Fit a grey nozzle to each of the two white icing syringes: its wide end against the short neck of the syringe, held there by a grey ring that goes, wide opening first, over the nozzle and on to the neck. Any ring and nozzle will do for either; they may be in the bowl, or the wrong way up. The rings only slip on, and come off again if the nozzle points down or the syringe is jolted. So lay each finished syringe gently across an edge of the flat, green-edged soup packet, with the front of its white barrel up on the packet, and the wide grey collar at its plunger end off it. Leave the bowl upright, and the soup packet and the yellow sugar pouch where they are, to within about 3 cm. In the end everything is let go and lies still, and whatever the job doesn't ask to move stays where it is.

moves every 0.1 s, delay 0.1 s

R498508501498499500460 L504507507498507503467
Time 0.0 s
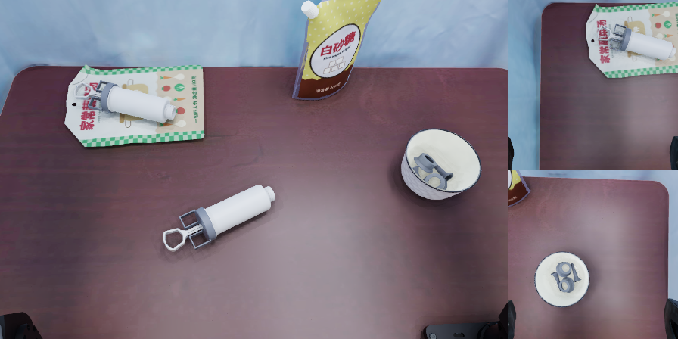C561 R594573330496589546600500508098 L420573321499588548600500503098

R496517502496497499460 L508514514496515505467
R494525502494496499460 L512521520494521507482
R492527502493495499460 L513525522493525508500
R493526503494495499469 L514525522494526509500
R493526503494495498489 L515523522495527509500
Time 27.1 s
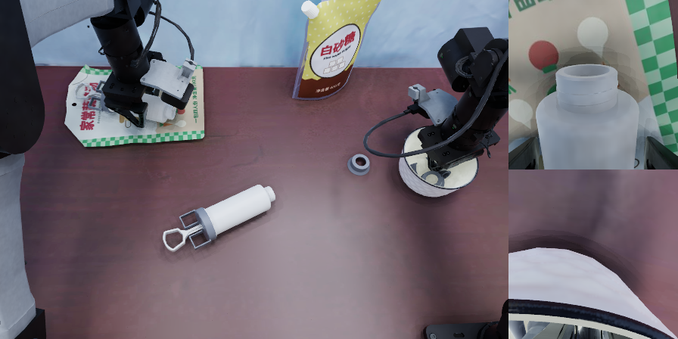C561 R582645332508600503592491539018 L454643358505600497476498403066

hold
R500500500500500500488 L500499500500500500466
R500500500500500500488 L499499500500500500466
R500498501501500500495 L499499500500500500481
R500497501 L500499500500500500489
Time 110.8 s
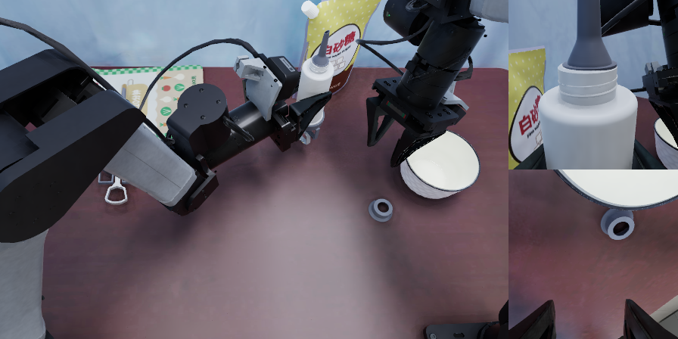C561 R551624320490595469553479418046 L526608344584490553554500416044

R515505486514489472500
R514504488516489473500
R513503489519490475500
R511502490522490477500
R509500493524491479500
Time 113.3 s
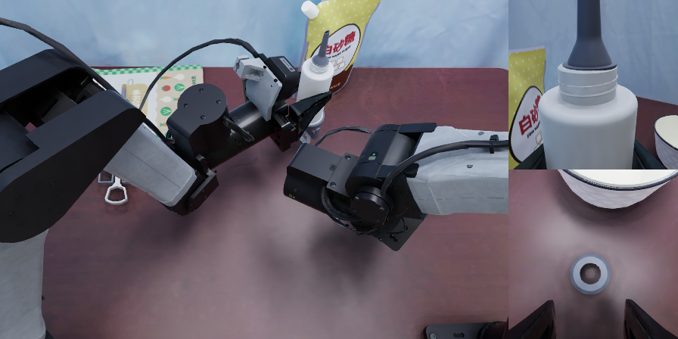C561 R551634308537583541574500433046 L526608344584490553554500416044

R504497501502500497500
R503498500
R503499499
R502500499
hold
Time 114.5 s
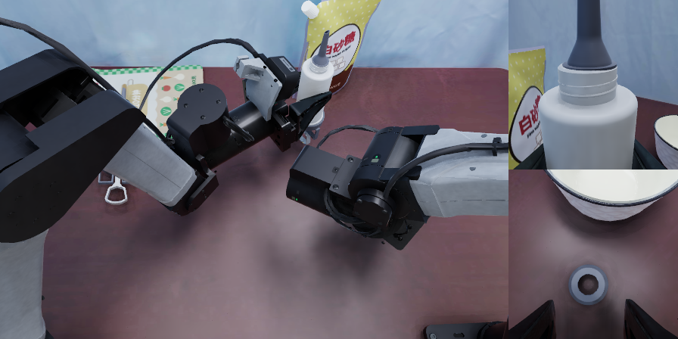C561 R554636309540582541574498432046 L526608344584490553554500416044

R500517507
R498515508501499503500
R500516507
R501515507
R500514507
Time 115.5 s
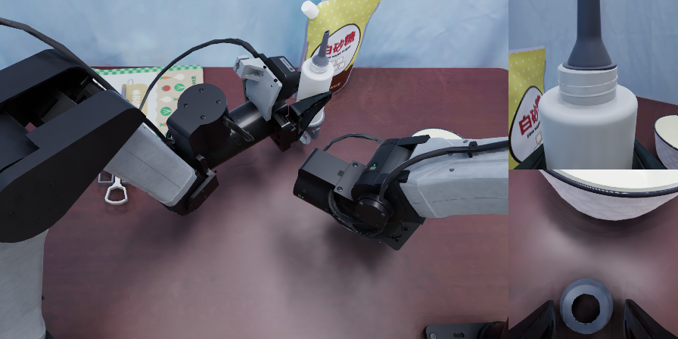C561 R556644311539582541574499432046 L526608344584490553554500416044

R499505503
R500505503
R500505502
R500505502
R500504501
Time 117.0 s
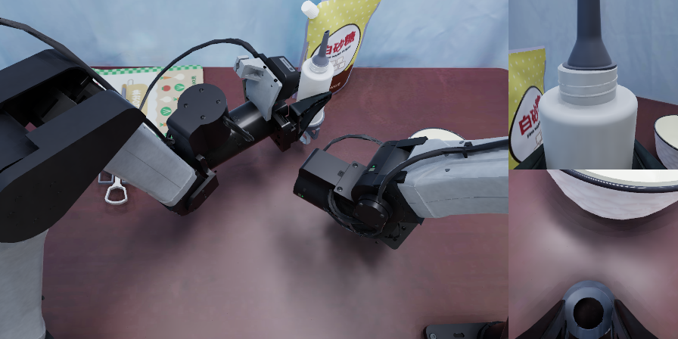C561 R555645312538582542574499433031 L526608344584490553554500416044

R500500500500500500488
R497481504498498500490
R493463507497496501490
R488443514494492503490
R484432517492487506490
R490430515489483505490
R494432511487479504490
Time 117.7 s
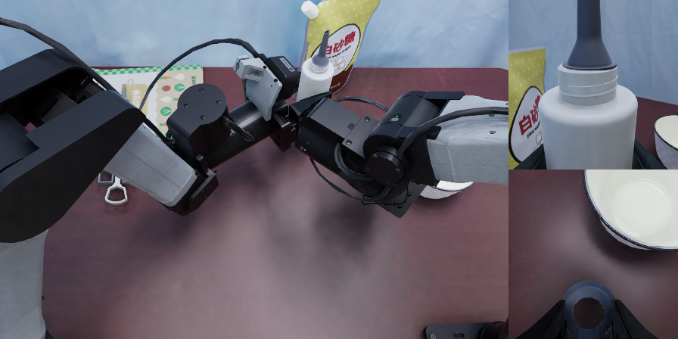C561 R551626321530585543579503439031 L526608344584490553554500416044

R495433507487475503490
R494432506488472504490
R489433504491470505490
R485436504493469505490
R477442505496468505490
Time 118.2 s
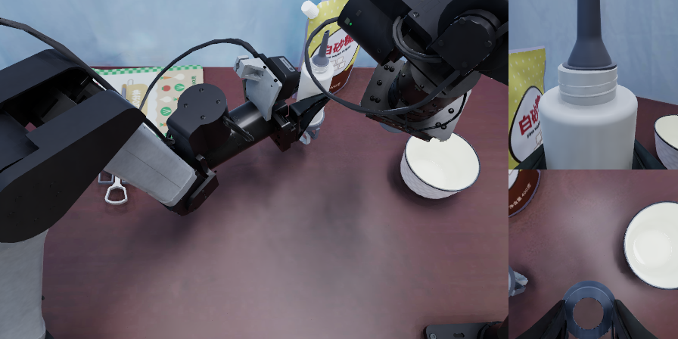C561 R548599329514589543593503463031 L526608344584490553554500416044

R471448507497468505490
R462458511498469505490
R455465514499469504490
R451469516501470505490
R449469517502470506490
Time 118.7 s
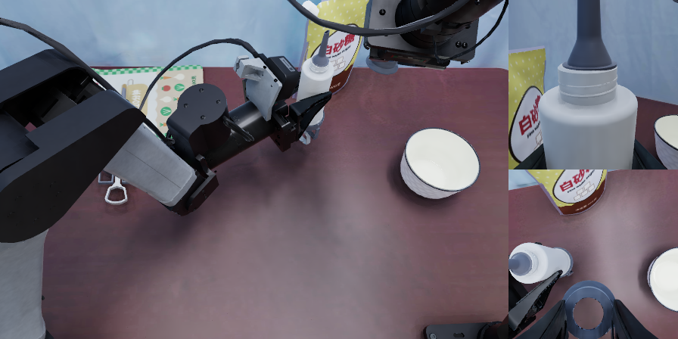C561 R537581336496589545600507496031 L526608344584490553554500416044

R460478514502476506490
R470486510501482505490
R480493505500488504490
R482493505500491505490
R484492506501493505490
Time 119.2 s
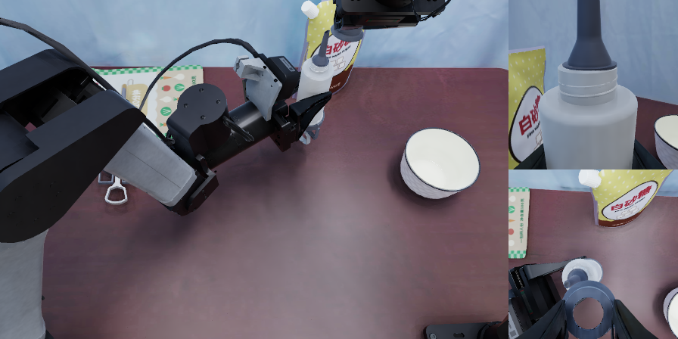C561 R528578341486588545599507515031 L526608344584490553554500416044

R485492506501494506490
R485491507501495506490
R485491506501495506490
R486491505501496506490
R488493501501496505490
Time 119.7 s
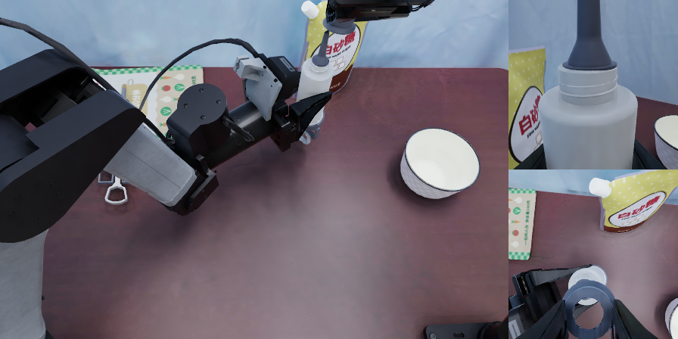C561 R526577343485588545598507519031 L526608344584490553554500416044

R490493500501497505490
R490493500501497506490
R490493500501497506490
R490493500501498506490
R491493501501498505490
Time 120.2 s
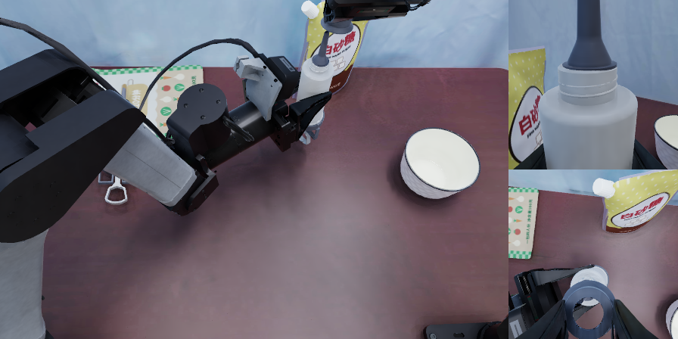C561 R525577343483588544598508520031 L526608344584490553554500416044

R493493501501499504490
R494493501502499503490
R496496502
R498499501
hold
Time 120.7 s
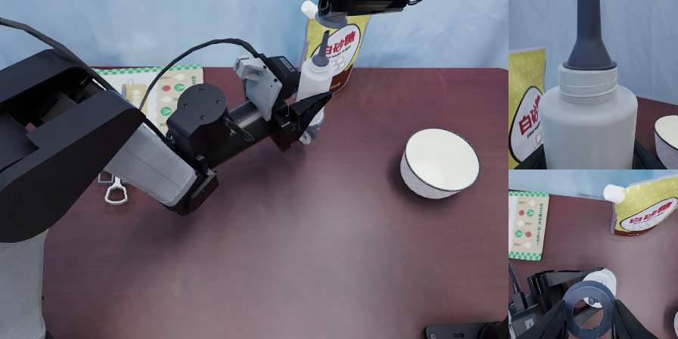C561 R524575344479587545597512521031 L526608344584490553554500416044

hold
hold
R498508498
R495515496
R498521497
R500518497
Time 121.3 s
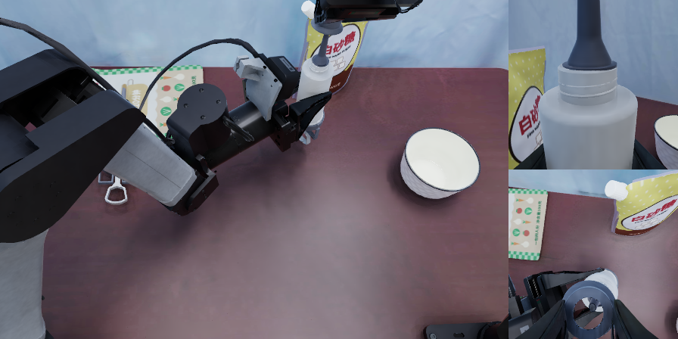C561 R523582343481589542597510522031 L526608344584490553554500416044

R502510500503501503490
R502505500504502503490
R502502501504501503490
R502502501503501503490
R503502500502501502490
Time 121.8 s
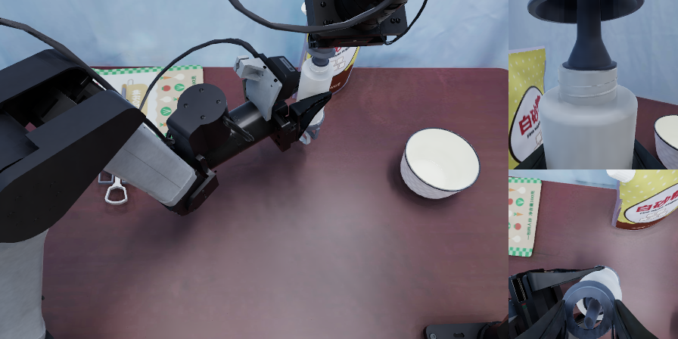C561 R522588343481588543597511522031 L526608344584490553554500416044

R503502499502501502490
R503502499
R504503499
R504501499
R504498498
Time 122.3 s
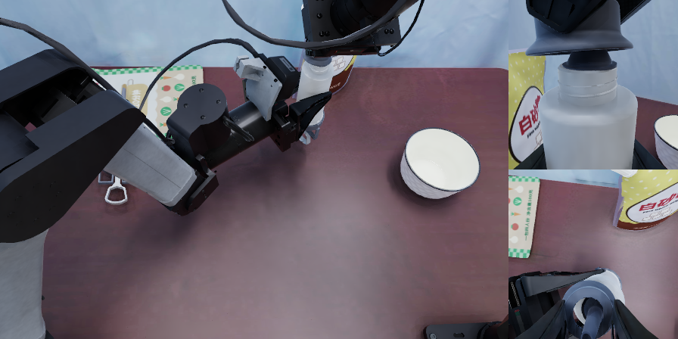C561 R522592344480588543597511522031 L526608344584490553554500416044

R504495498
R505495498
R505495497
R505495497
R504496497
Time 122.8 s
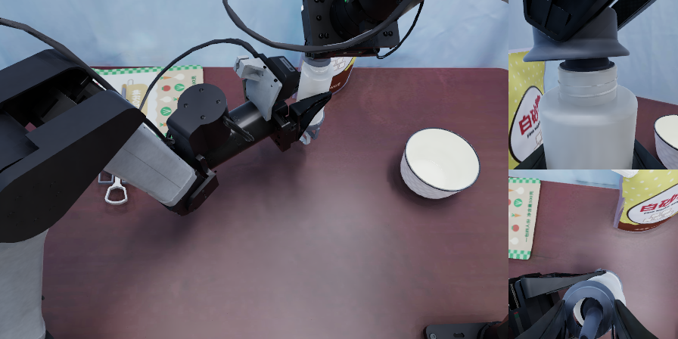C561 R522591343480587544597511522031 L526608344584490553554500416044

R503497499
R502500499
R501502500
R500502500
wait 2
R501504501
R502506502
R502508502
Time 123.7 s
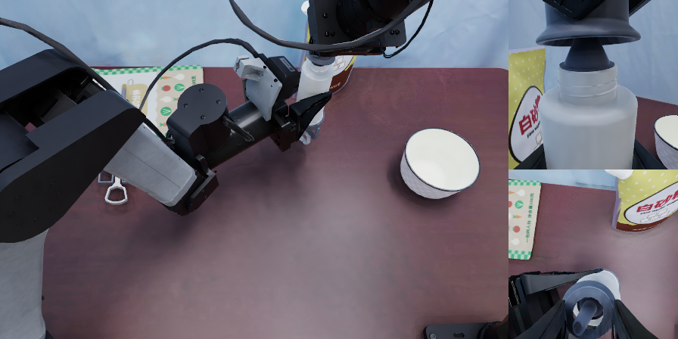C561 R524591343480587544597512521031 L526608344584490553554500416044

R500507502
R498503501
hold
hold
hold
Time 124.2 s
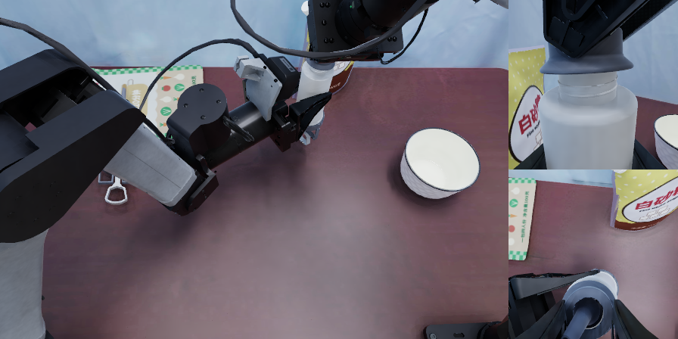C561 R524593344480587544597512521031 L526608344584490553554499416044

hold
R498498498
R495497496
R493496494
R495496496
R496496496
R497496498
R498498498
R498500498
R499502499
R501504500
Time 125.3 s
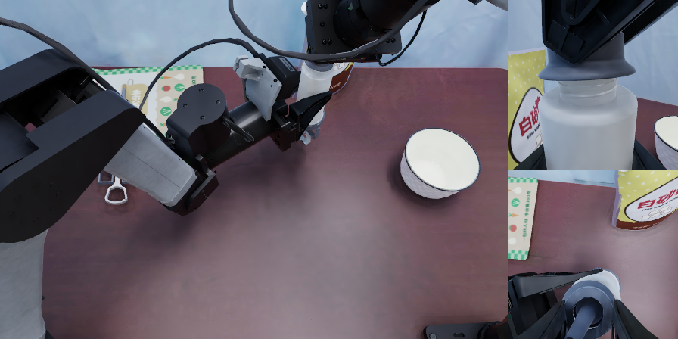C561 R523593343480587544597512521031 L526608344584489553554500416044

R501505501
R501505502
R500502501
hold
hold
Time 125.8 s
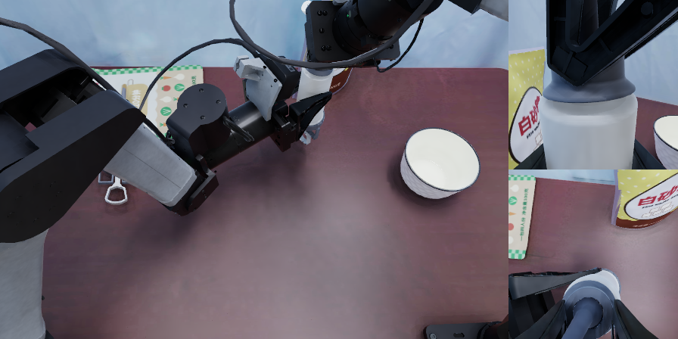C561 R523595343480587544597512521031 L526608344584489553553500415044

hold
R499501500500500500516
R499501500500500500516
R499500500500500500513
hold
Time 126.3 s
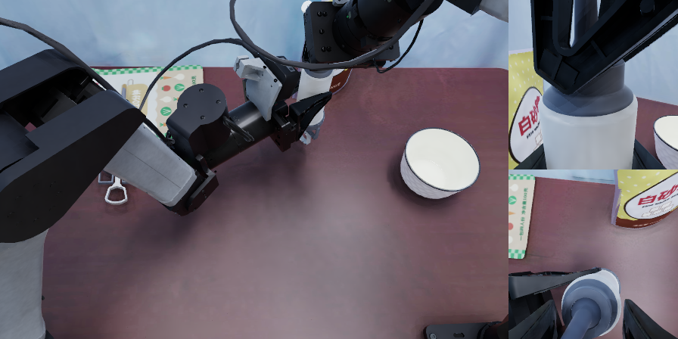C561 R523595343480587544597512521046 L526608344584489553553500415044

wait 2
R500498498
R500497495
R501496492 L497502503496498502490
R503495491 L495504506493497503490
R503496489 L489507510487494506490
R503497488 L483511513481492508490
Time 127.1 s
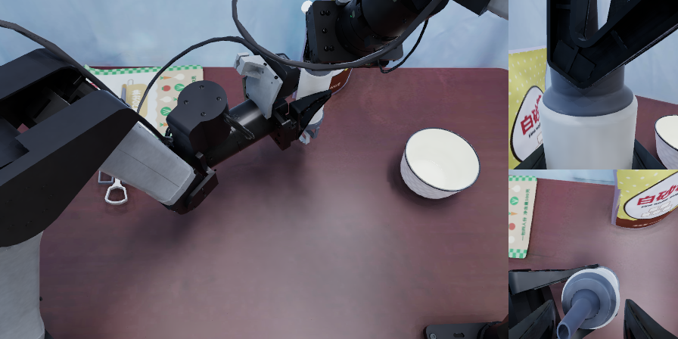C561 R524593342479587545597513522046 L525607345583492555555498416044

R503499487 L477518514477490510490
R504500487 L473525512474489511490
R505500486 L471533509472488512490
R506500486 L470539506471488513490
R507499487 L468540503471487513490
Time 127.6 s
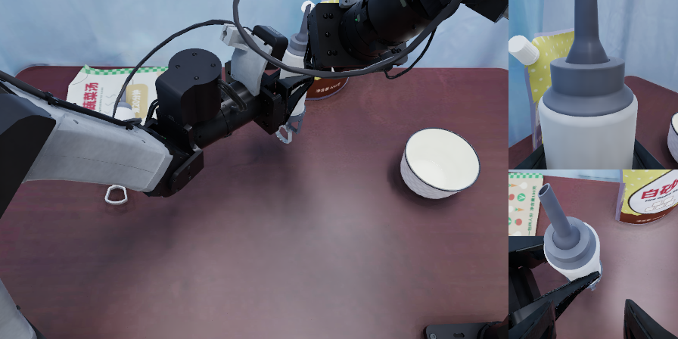C561 R523592338477586545596514522046 L517607349575514564566485426044

R507499487499502497500 L466539501471487513490
R508499488499502497500 L464537499472487513490
R508500487499502497500 L463534498473486512490
R508500487499502497500 L464530497474486512490
R508500487499502497500 L464526496475486512490
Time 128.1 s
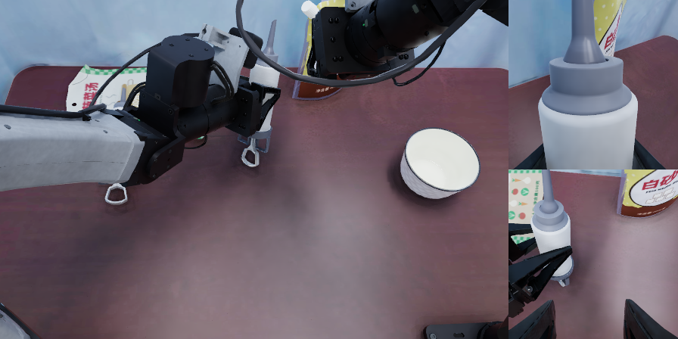C561 R524590334477586545596514523046 L504617349560544566579475444044

R508500487500502497500 L464524496476486512490
R508500487500502497500 L462524495476485512490
R509500486499502497500 L462524494476485513490
R508499487499502497500 L462524492476485513490
R509499487499502497500 L462522493476485513490
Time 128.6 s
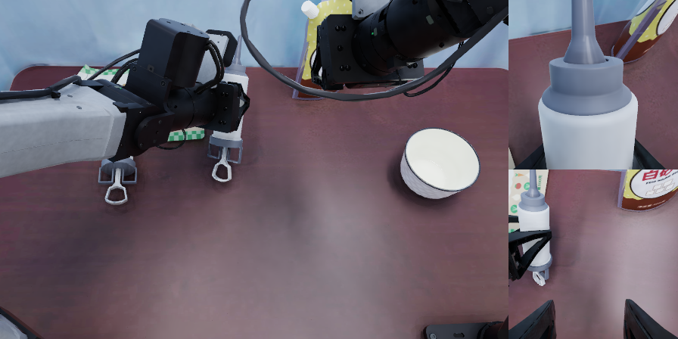C561 R525589330476586545596515523046 L492623348542568561590475465044

R509500487499502496500 L462522494476485513490
R509500486499502496500 L463524495476485514490
R509500486500502496500 L463530495474485515490
R510501486500503496500 L462535491472485516490
R510500487500503496500 L460534488472485516490
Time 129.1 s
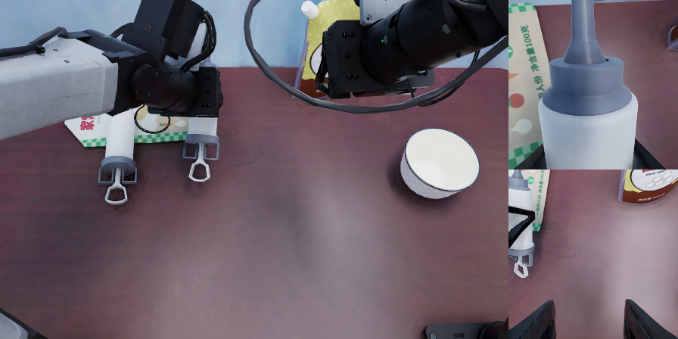C561 R526587325476586545596515524046 L481626350523584550597481487044

R510500489499503497500 L461530485474486515490
R509501490499503497500 L465526484476487514490
R509502491499502496500 L470524484479489513490
R508503493499502496500 L477521485483492510490
R508503494500502496500 L481522486486494508490
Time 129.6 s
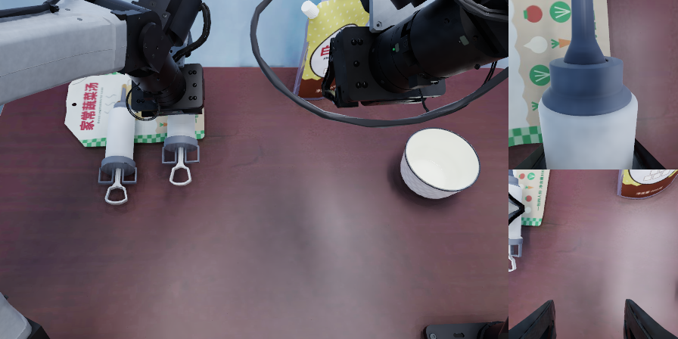C561 R527586322476586545596515523046 L472630349506594534600492503044

R508503495500502496500 L484521487488495507490
R507502494500502497500 L487522490490496506490
R507502495500502497500 L488521492491496506490
R507502495500502497500 L488521493491496505490
R507503495500502496500 L488521493491496505490
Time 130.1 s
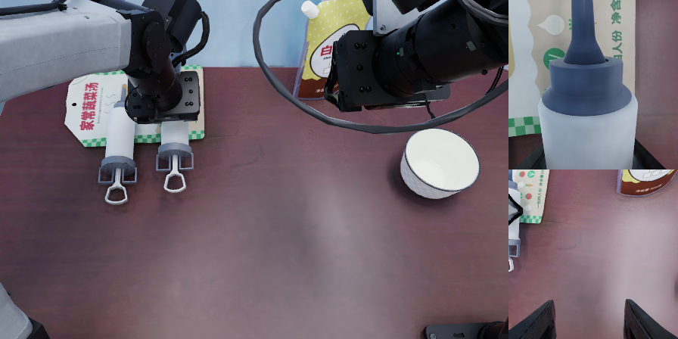C561 R527585321476586545596515523046 L469634347502596528600496506044

R507503496500502496500 L489519493492497505490
R507503497499502496500 L490516493493498504490
R507503498499502497500 L492513493493498504490
R507503498500502497500 L492513493493498504490
R506503498500502497500 L492513493493498504490
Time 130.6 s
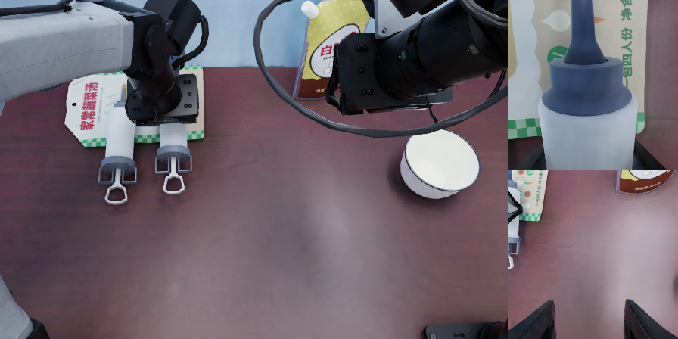C561 R528586320477587545596514522046 L469635347501596527600497507044

R506502499500502497500 L492513493493498504490
R504502499 L493511493494498503490
R502501500 L495506495496499502490
L497501498
hold
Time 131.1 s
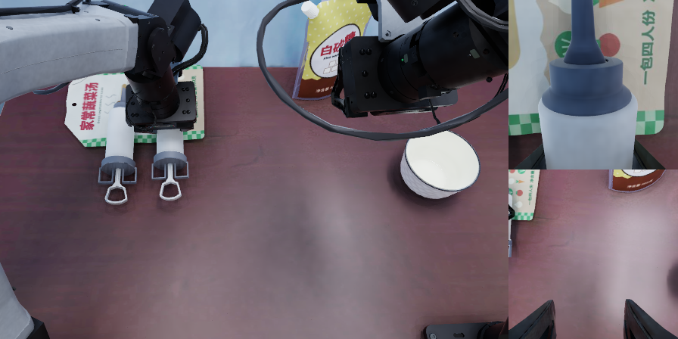C561 R529586320480587545597512521046 L467638346498598521600500509044

hold
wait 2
L501504500500500500508
L501507500
L501507500
L501509500
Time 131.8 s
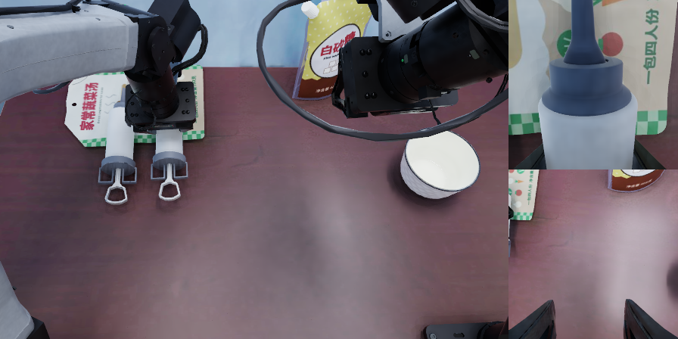C561 R529586320480587545597511521046 L466639346497598521600501509044

L501510500
L501509499
L500511498
L499513497
L499514497
